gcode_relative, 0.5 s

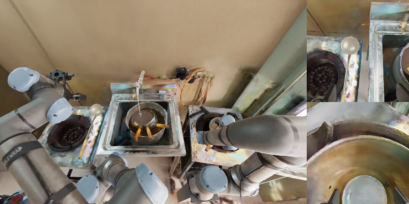R 353 -588 39, 29 -41 -87, -82 -57 0, 81. L 376 375 428, 48 2 -88, 1 -100 -2, 88. Camera -112 -6 951, 65 -4 -76, -7 -100 -1

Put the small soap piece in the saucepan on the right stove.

T1 G91 G1 X-5.3 Y6.7 Z26.0 A0.1 B0.1 C0.0 S41.8
